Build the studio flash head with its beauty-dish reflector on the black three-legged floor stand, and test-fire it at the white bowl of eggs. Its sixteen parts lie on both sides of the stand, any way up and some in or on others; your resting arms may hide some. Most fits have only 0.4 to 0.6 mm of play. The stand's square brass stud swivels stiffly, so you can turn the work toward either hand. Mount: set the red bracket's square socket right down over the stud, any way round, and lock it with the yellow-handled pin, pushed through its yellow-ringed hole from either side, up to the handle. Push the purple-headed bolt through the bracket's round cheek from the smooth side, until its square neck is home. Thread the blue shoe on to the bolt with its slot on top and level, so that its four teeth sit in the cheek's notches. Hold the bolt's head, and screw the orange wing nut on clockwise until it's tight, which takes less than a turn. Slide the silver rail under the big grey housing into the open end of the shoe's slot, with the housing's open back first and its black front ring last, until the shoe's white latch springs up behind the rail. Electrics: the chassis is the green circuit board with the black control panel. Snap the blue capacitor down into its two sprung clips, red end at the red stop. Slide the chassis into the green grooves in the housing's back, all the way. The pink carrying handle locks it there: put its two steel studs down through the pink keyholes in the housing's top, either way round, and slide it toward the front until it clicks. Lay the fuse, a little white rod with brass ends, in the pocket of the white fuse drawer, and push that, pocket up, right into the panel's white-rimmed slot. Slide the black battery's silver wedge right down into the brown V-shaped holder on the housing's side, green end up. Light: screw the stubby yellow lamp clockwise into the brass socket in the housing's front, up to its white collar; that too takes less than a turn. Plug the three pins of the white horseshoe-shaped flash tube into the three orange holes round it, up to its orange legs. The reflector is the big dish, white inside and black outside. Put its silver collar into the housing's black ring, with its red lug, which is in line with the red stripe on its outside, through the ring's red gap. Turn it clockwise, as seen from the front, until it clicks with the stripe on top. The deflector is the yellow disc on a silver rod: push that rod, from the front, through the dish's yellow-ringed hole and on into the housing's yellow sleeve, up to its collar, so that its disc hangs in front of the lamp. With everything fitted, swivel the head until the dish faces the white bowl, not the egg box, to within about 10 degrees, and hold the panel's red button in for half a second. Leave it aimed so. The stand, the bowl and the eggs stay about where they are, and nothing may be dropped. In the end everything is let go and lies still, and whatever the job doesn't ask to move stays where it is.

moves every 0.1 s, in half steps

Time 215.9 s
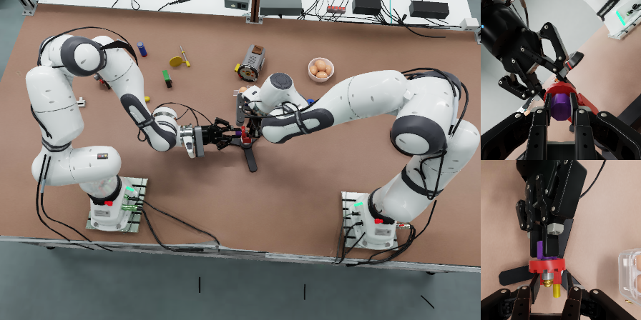C569 R512791392475597500502500600041e609662340 L503788388600496505507572431027e381685397

R575424521486526499500 L496530496498500508490
R585436527484528499500 L496530498498500508490
R581452523486524499500 L496530498498500508490
R587464524488524498500 L496530498498500508490
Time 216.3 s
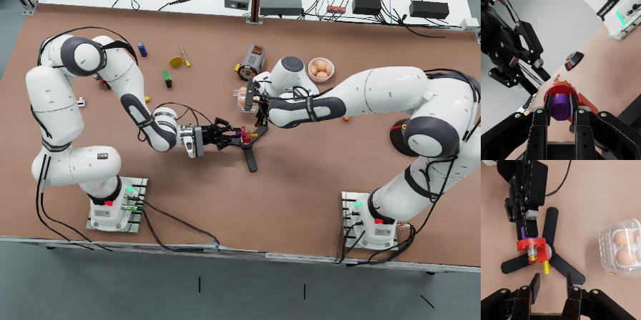C569 R521783399476597498514505599041e616658337 L503788388600496505507572431027e381685397

R589470522488522498500 L496530498498500508490
R593472524486524499500 L496530498498500508490
R575476511488518500500 L496530498498500508490
R575478515488518500500 L496530498498500508490
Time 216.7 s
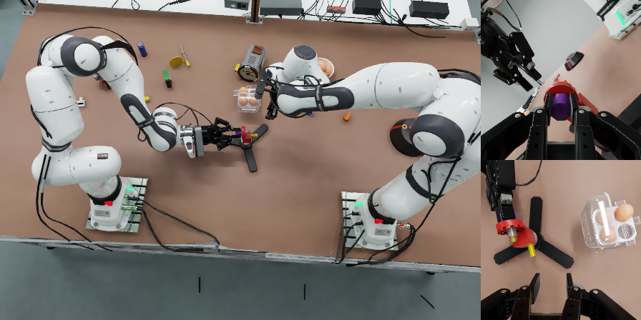C569 R531781406478598497524509597041e619657336 L503788388600496505507572431027e381685397

R575480515488518500500 L496530498498500508490
R585482523488518500500 L496530498498500508490
R569482513490514502500 L496530498498500508490
R569484515490516502500 L496530498498500508490
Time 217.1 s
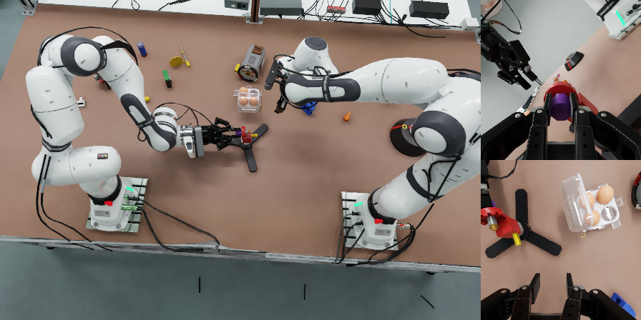C569 R541780413480598496533511594041e622657337 L503788388600496505507572431027e381685397

R571486515488516502500 L496530498498500508490
R579488521488518502500 L496530498498500508490
R563488511490514504500 L496530498498500508490
R563490517490514504500 L496530498498500508490
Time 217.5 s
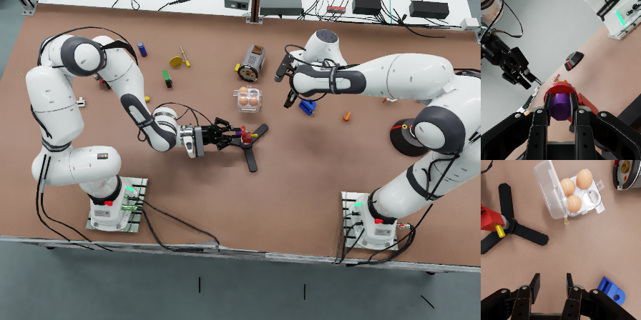C569 R551781419481598495541513590041e623657338 L503788388600496505507572431027e381685397

R563492519488514504500 L496530498498500508490
R571496525488516502500 L496530498498500508490
R553494518488512504500 L496530498498500508490
R551498524488512504500 L496530498498500508490
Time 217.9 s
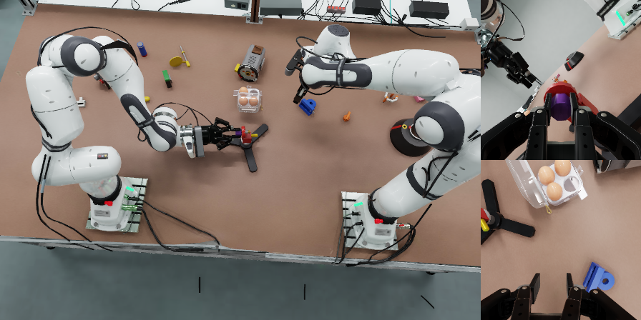C569 R562782424482598493549515586041e625657339 L503788388600496505507572431027e381685397

R551504528488514504500 L496530498498500508490
R558512538488516504500 L496530498498500508490
R541512530488512504500 L496530498498500508490
R541522534488516502500 L496530498498500508490
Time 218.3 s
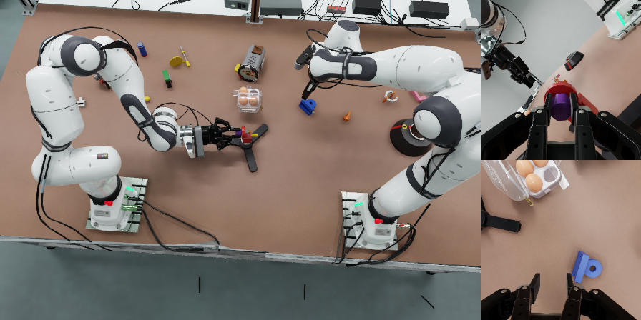C569 R571784429482598492556517581041e626658342 L503788388600496505507572431027e381685397

R542528536486518503500 L496530498498500508490
R539528534486518503500 L496530498498500508490
R540538536484522503500 L496530498498500508490
R533542533486524503500 L496530498498500508490
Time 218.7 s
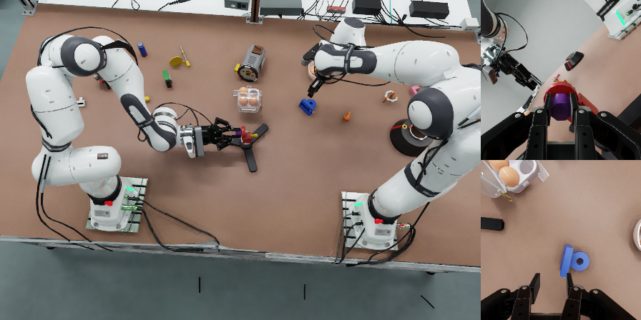C569 R579789435483598490563518575041e625660347 L503788388600496505507572431027e381685397

R519534523488522502500 L496530498498500508490
R509536516488520502500 L496530498498500508490
R498534510488520502500 L496530498498500508490
R494530506490518504500 L496530498498500508490
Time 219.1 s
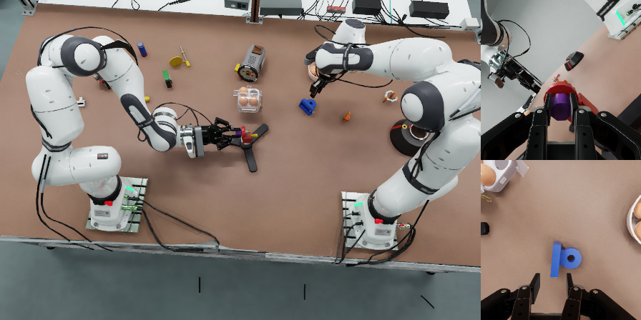C569 R583795437484598487571520568041e624662352 L503788388600496505507572431027e381685397

R492528504492514504500 L496530498498500508490
R490524502494512504500 L496530498498500508490
R488520502496510504500 L496530498498500508490
R486516501496508506500 L496530498498500508490
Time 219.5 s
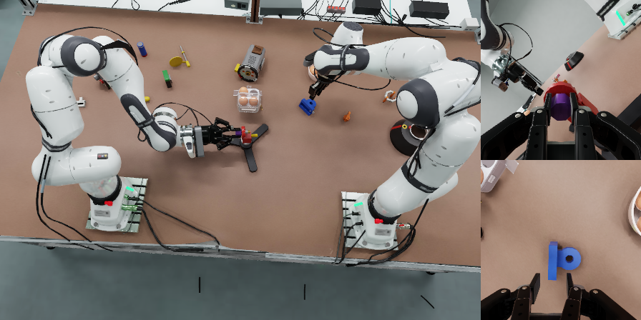C569 R583799438485598486574521564041e623664355 L503788388600496505507572431027e381685397

R484514501496506506500 L496530498498500508490
R484514501498504506500 L496530498498500508490
R484516501498504506500 L496530498498500508490
R482512499498504506500 L496530498498500508490
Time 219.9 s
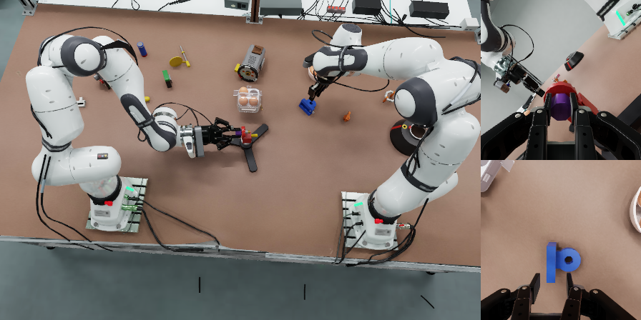C569 R583801438485598485575521563041e622665356 L503788388600496505507572431027e381685397

R482508499498504508500 L496530498498500508490
R482502499498502508500 L496530498498500508490
R482498499498502508500 L496530498498500508490
R482496499498502506500 L496530498498500508490
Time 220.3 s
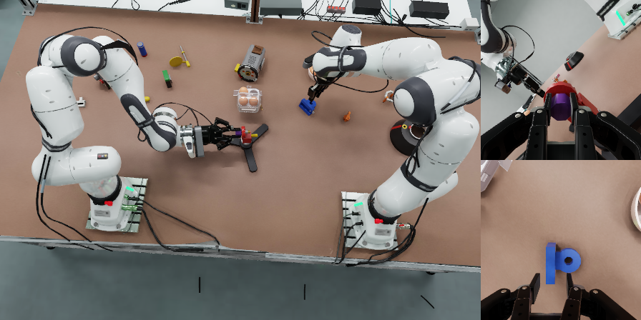C569 R583802437484598485575521562041e622665357 L503788388600496505507572431027e381685397

R482496499498502506500 L496530498498500508490
R486498499 L496530498498500508490
R490500498 L496530498498500508490
R494500498 L496530498498500508490
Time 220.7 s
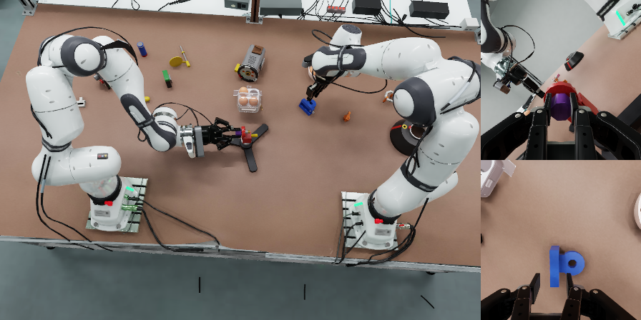C569 R581802437482597485576523561041e622665357 L503788388600496505507572431027e381685397

L496530498498500508490
L496530498498500508490
L496530498498500508490
L496530498498500508490
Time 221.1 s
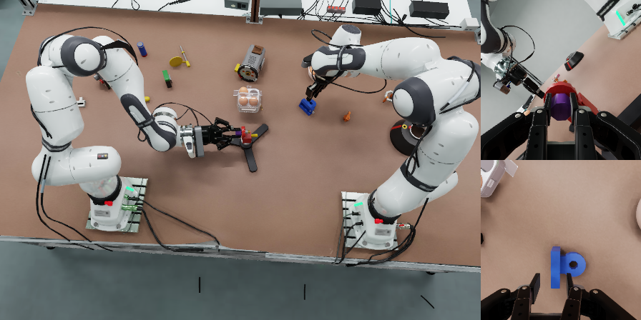C569 R581802437482597485575524562041e622665357 L503788388600496505507572431027e381685397

R504500498 L496530498498500508490
L496530498498500508490
L496530498498500508490
L496530498498500508490
L496530498498500508490
L496530498498500508490
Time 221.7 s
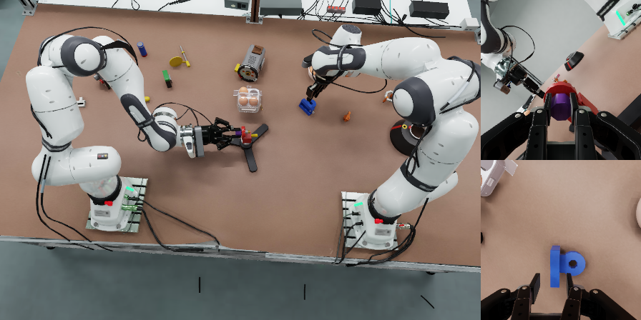C569 R581802437482597485575524562041e622666357 L503788388600496505507572431027e381685397

L496530498498500508490
L496530498498500508490
R496516498 L496530498498500508490
R494532494 L496530498498500508490
R492544494 L496530498498500508490
R492548496 L496530498498500508490
R494546498 L496530498498500508490
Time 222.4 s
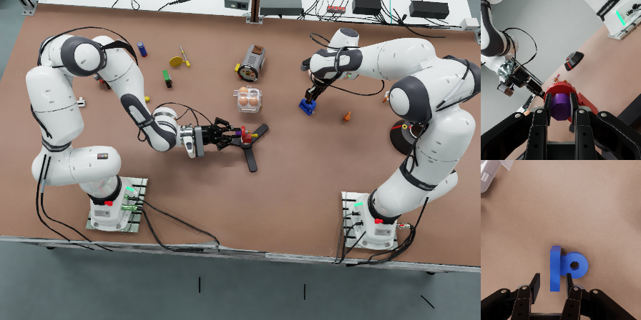C569 R581807436482597483575524561041e620667359 L503788388600496505507572431027e381685397

R494532500 L496530498498500508490
R494524500 L496530498498500508490
R492518500 L496530498498500508490
R490518500 L496530498498500508490
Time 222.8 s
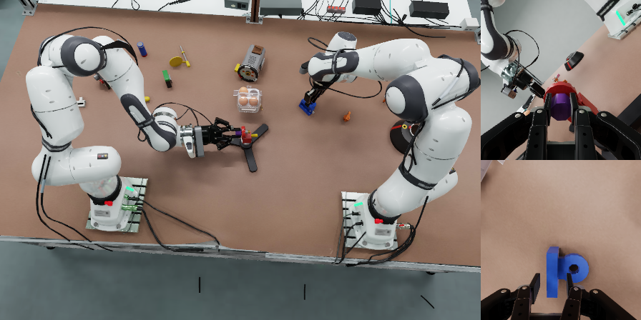C569 R581811436482597483575524561041e619669361 L503788388600496505507572431027e381685397

R490520500 L496530498498500508490
R490524498 L496530498498500508490
R492522498 L496530498498500508490
R492516500 L496530498498500508490
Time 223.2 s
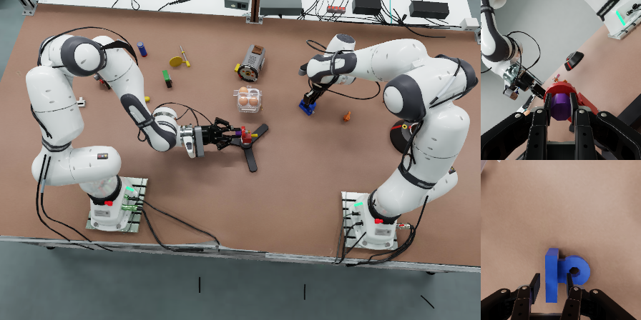C569 R580813435483597483575524561041e619670362 L503788388600496505507572431027e381685397

R494510500 L496530498498500508490
R492506502 L496530498498500508490
R492502502 L496530498498500508490
R492502502 L496530498498500508490
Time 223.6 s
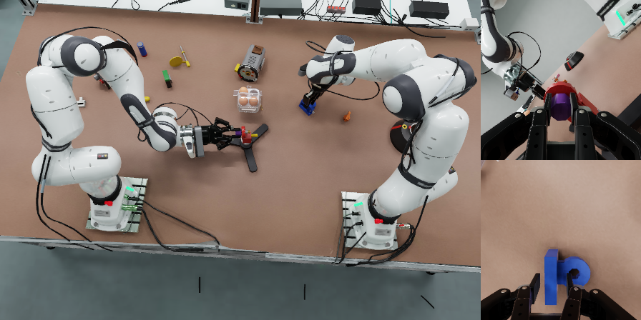C569 R580814436482597484575524562041e618670363 L503788388600496505507572431027e381685397

R494502500 L496530498498500508490
R500504498 L496530498498500508490
R504504496 L496530498498500508490
R506502496 L496530498498500508490
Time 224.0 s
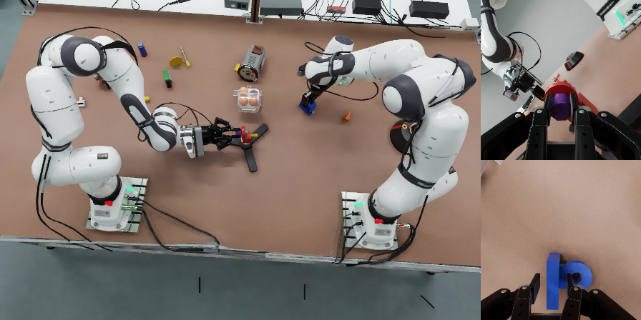C569 R579814436482597485575524562041e618670363 L503788388600496505507572431027e381685397

R506500496 L496530498498500508490
R504498496 L496530498498500508490
R502498498 L496530498498500508490
R500496498 L496530498498500508490
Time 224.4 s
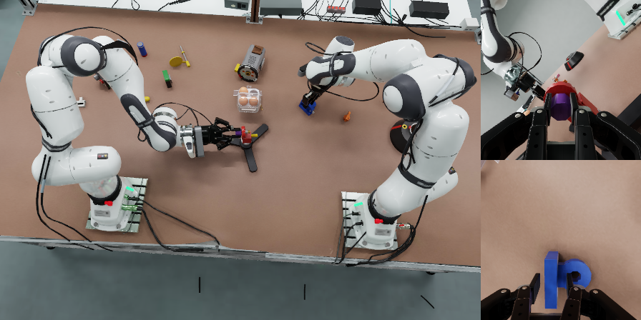C569 R579815436482597485575524561041e619670363 L503788388600496505507572431027e381685397

R500496498 L496530498498500508490
R500496498 L496530498498500508490
R500496498 L496530498498500508490
R502496498 L496530498498500508490
R502496498 L496530498498500508490
R502496498 L496530498498500508490
R502496498 L496530498498500508490
R502496498 L496530498498500508490
R502496498 L496530498498500508490
R502496498 L496530498498500508490
L496530498498500508490
L496530498498500508490
R500500500502500500460 L496530498498500508490
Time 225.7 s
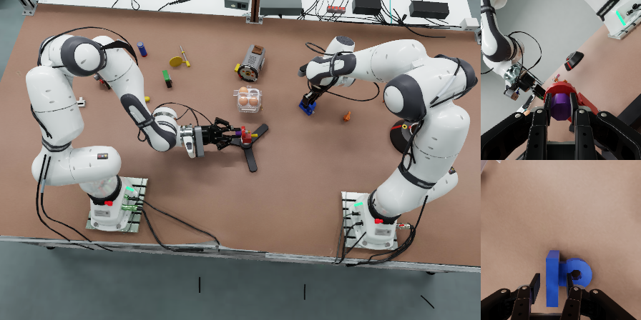C569 R579814435482597485575524561041e619670363 L503788388600496505507572431027e381685397

R500500502502500500460 L496530498498500508490
R500502500500500500460 L496530498498500508490
R498500500500500500476 L496530498498500508490
R498500500500500500483 L496530498498500508490
